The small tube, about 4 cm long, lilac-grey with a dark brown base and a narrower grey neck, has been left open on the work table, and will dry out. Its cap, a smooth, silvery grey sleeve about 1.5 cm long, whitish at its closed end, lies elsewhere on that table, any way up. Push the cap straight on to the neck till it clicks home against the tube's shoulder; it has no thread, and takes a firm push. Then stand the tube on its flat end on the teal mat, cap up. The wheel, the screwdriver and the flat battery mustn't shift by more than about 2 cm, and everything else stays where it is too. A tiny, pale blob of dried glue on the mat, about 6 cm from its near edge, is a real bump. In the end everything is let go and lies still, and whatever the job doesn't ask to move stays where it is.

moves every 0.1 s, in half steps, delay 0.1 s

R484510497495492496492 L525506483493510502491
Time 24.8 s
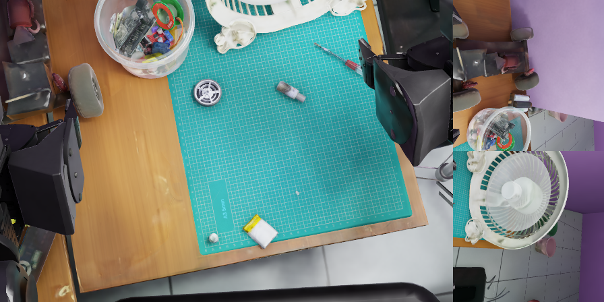C577 R554705341471557577594502534105e595672220 L441710318495560580600501505105e452673192

R467520493492484493492 L551514469488520504491
R466518495492484493494 L555512468490522505493
R467520493492484493490e529492537 L555514468488522504490e461488489
R464522494491482490491e533490545 L559516463485524506492e455488495
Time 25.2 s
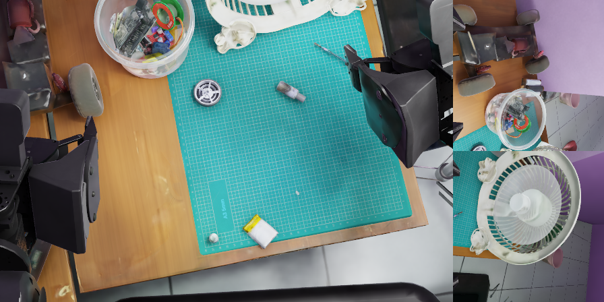C577 R548709340466563570590501543096e597671225 L451713312504567574600504491094e448671190

R470522494493484489493 L551512469487522506494
R468520495492484491490 L555512470490522505490
R465526492490482492492 L560514466488524504491
R470522496492484493494 L555514468488520504494
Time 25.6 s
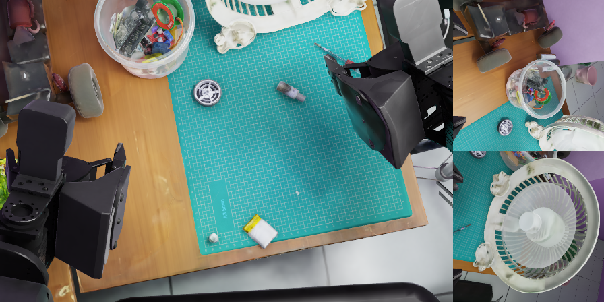C577 R541715338462569561584498554083e600670232 L462717304512574566597506475082e442670190

R470522496492484491489 L552514471488522504490
R468528493491482490491 L558518467487524506491
R470524496492484493493 L550516471490520505494
R473524497492484491490 L553516469488522504490
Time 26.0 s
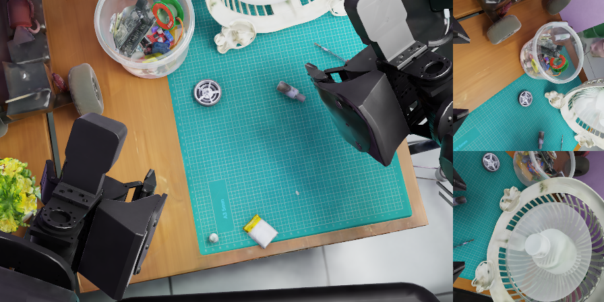C577 R535720337460575553578498563074e600669240 L472720298519580558592507461072e438669193

R470530494491482490491 L554520466485524506491
R474526495492484493494 L552518471490522505494
R476528496492484491490 L550522471490522505490
R476532496492482491491 L552530465485524506491
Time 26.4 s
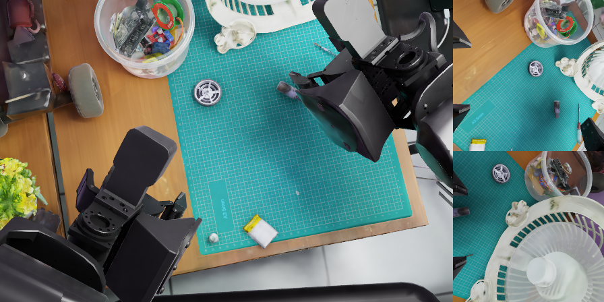C577 R530725336459580543570498571063e599667247 L482724292524585547584506447062e436669198

R476530496492484491493 L546526469488520504494
R482532498492484491490 L546530471487522506490
R482532498492484491491 L544536469485522506491
R484530499492484491494 L541534472488520504494
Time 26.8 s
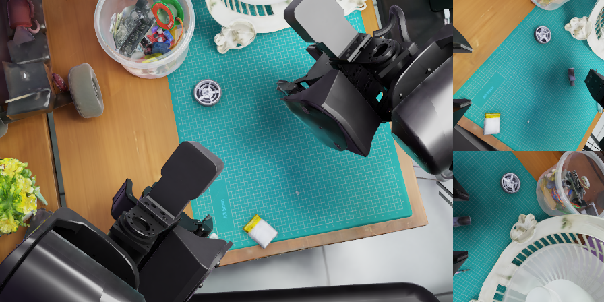C577 R526732334459585534561498579051e597665254 L492730286527590535575503434049e436668204

R489516501495490496500 L523518482492512504500
R493514502497494497500 L517520489495508502500
R494520500497494497500 L515524493497506501500
R492520497497494497500 L516528491496506501500
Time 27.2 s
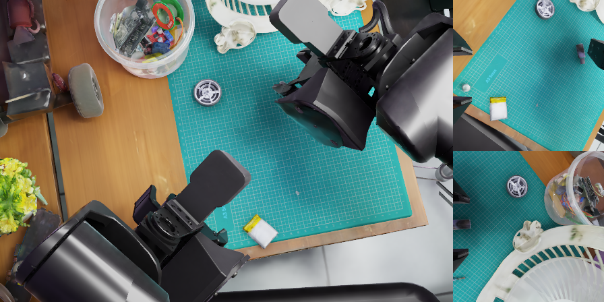C577 R525736334460587528557499582049e595664258 L496735283528592529570502429048e436668208

R494516500 L513522492496506501500e494496517
R494512500498496499500 L510516495e494496517
R496510499 L503514497499504502500
R496510501498496499500 L504516495497504501500
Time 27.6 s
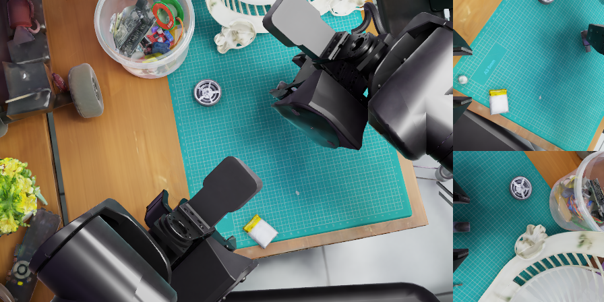C577 R524739334460588526555500584049e594663259 L498738282528592527568501427048e435668210

R496510499 L504516495497504501500
R496510499499496497500 L506514496497504501500
R496506499 L506510496
R496502501 L504504499
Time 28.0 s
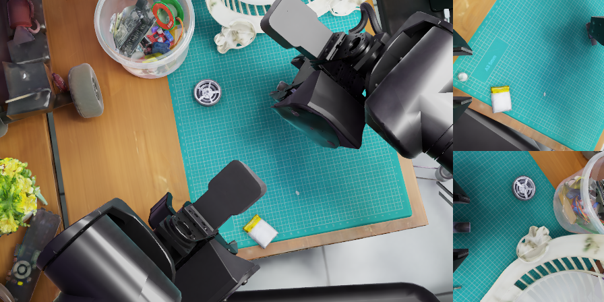C577 R524741334461589525553500585049e593663260 L499741281528593525566500425048e435668211

R496500501
hold
hold
hold
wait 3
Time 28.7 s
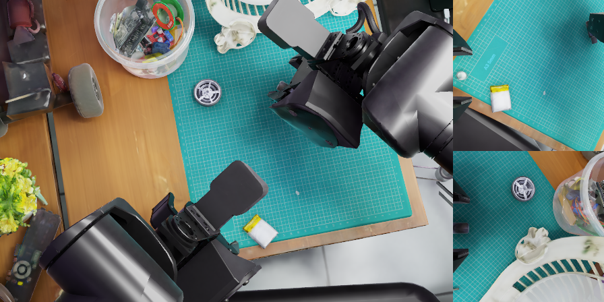C577 R523741334461589524553500585049e593663261 L499741281528593525566500425048e436668212

hold
R499512502500500500486 L499512497500500500484
R501522504500500500486 L499522497497500501484
R501526503498500499490 L498526495497500501489
R502520501 L499520497
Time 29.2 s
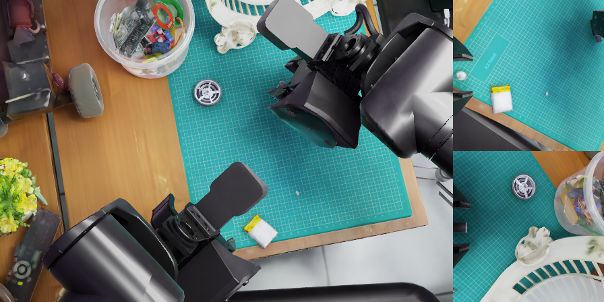C577 R523744334460589524553500585036e592663261 L499744280528593524566500425032e436668212

R502514501500500500491 L498516499500500500491
R502514501500500500491 L497516497498500499492
R500516500500500500494 L499516497498500499494
R501514498 L499514497
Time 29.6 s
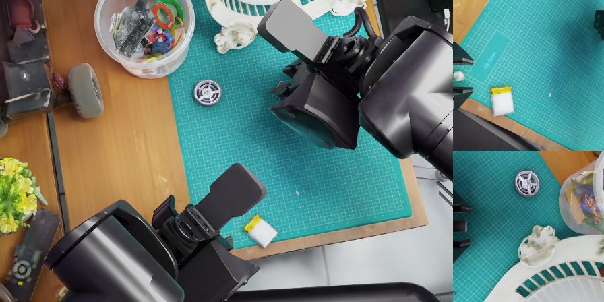C577 R523747335460589524552500585028e591663261 L499747280528593524566499425025e436668212

R501510498 L501512498
R500510500 L500510500
R500506500498500499473 L501506498500500500476
R502502501498500499473 L501502498500500500476
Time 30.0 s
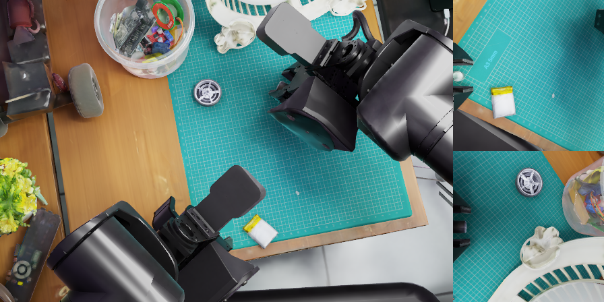C577 R523749334460589524552501585017e590663261 L499749280528593524566499425014e436668212

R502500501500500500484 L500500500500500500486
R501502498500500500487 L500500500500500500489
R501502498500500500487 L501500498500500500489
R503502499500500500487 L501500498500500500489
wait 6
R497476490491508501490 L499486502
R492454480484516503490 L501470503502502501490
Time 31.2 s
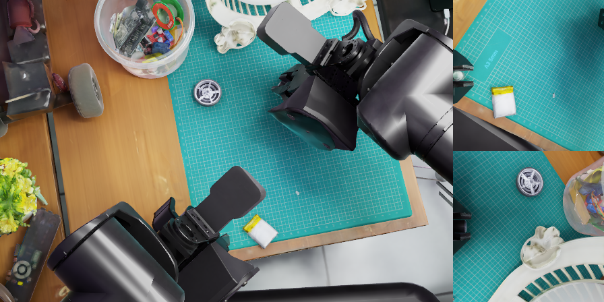C577 R524748333461590522554503584014e589663261 L499748280528593523566499425012e436668212

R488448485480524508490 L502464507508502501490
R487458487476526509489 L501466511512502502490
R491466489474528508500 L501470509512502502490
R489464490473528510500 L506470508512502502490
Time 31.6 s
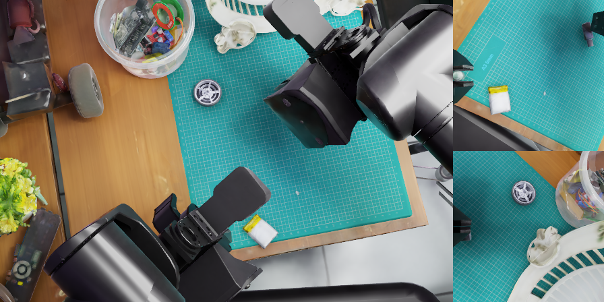C577 R523740329460591513567519572000e587664261 L500741282528591529565505424012e435668211

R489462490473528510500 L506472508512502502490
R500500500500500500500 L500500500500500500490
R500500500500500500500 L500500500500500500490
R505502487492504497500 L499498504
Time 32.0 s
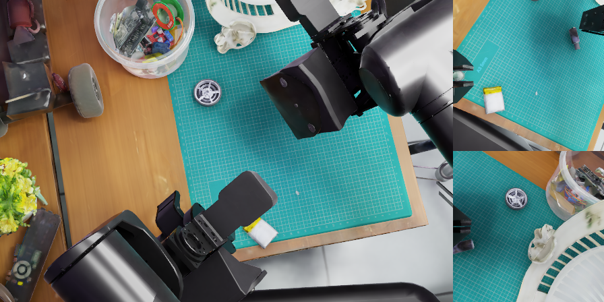C577 R522738327459591509572526564000e584664261 L500739282527591532564508424012e435668210

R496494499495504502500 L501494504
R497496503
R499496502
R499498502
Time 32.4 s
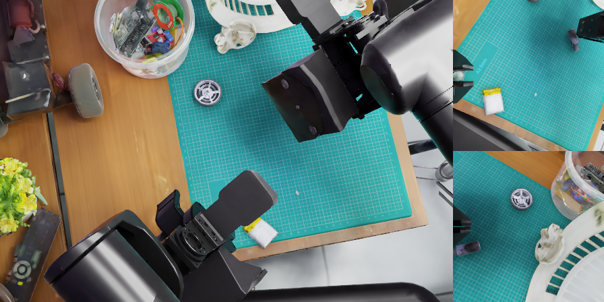C577 R522738327459591508573528562000e584664262 L501738283527590533564509424012e435668210

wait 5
R501508509508490490520
R504516518513480481520
R506522519514476477533
R508524520515476475521
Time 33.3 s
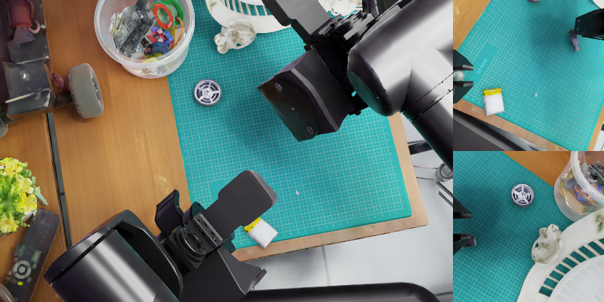C577 R523740330467594510568516571024e583662265 L501739283527590533564509424012e435668210

R508526513514476477513
R505524510512478479500e497480528
R504520506508484484500e499484523
R506514508505492491493
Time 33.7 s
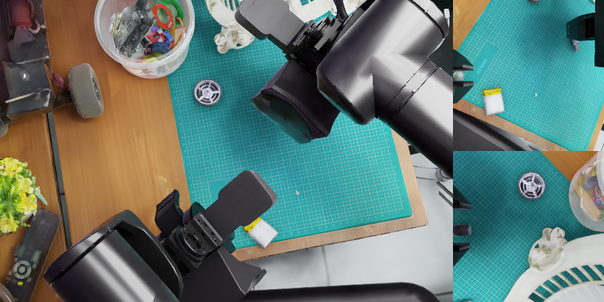C577 R523745331478597513558502581036e582659269 L501739283527590533564509424012e435668210

R504514506503498497492
R504516501501500498494
R500516500
R500512500
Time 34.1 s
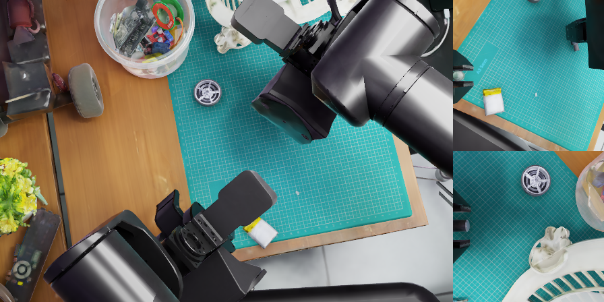C577 R524748332479597514558501582030e581658270 L501739283527590533564509424012e435668210

R500508500
R498506499
R498504499502500501471e504496506
R498502499502500501471e506496506
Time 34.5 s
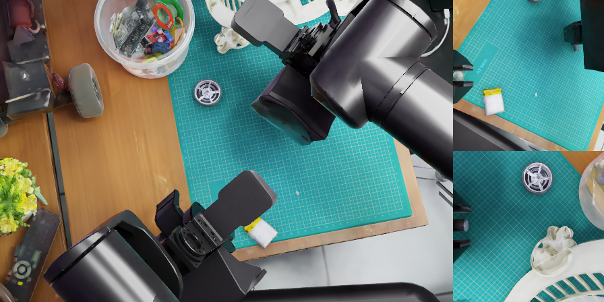C577 R523749332479597514558501582019e580658270 L501739283527590533564509424012e435668210

R505500504501500498482
R504500501500500500488
R502500501500500500488
R500500500500500500488
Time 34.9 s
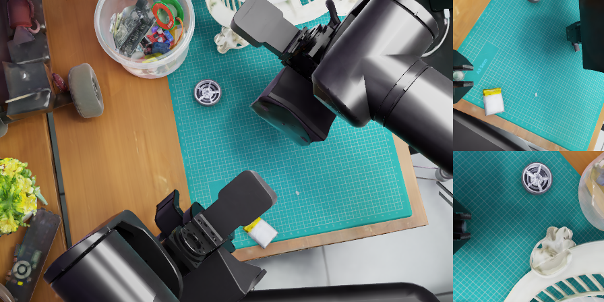C577 R524749332479597514557500582014e581658271 L501739283527590533564509424012e434668210

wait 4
R497476490495508502490 L502482501508502501490
R494450481488518504490 L503464503515504501490
R489446482485526507490 L506464500519506500490
R487454483484530509490 L508470503523508500490
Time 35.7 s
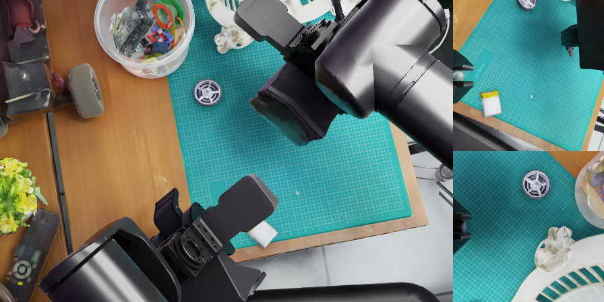C577 R524742329479597510566507575014e581658270 L501733284528587541562516424012e432666208

R486460480482532509490 L509476499523508500490
R486460480480532510490e479506493 L508476501522508499490
R484460478480532510490e495498502 L509478503521508501490
R491462482482532509490 L511478506523508501490
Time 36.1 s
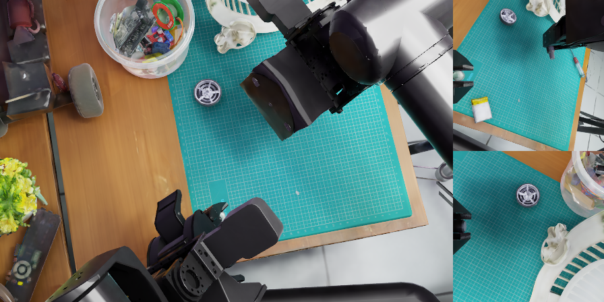C577 R521734324475597502580519557014e578660269 L502728286530579554558530424012e427664204

R494462485482532509490 L515480507523508500490
R494464481480532508490 L512484508522508499490
R492470474478532507490 L513488511521508501490
R488472473480532510490 L512492515523506501490
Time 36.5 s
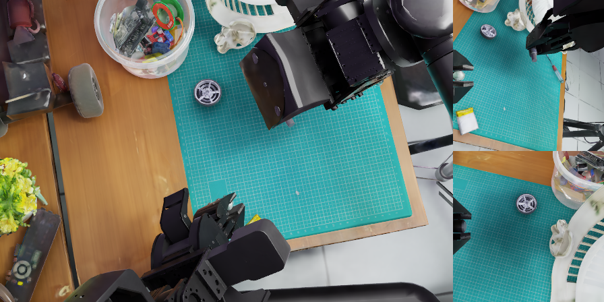C577 R520726321471596497589528535014e577661267 L505723288534569565554542427012e425663203

R483474469480532510490 L513494517523506501490
R483474464480532510490 L511498518522508503490
R477484461479532512490e508526456 L510502520523508501490
R477494461480532510490e522524455 L509504522523506501490
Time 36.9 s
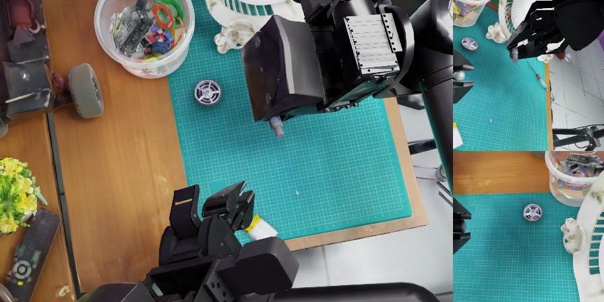C577 R515720316462592491592539509014e573665260 L508721293537556574550555433012e424662203

R488518468480528504490 L507510522520506503490
R482534477481528506490 L511510523521506501490
R485538493483528507490 L509510522521506501490
R492532499484524505490e524502498 L505512516518506502490
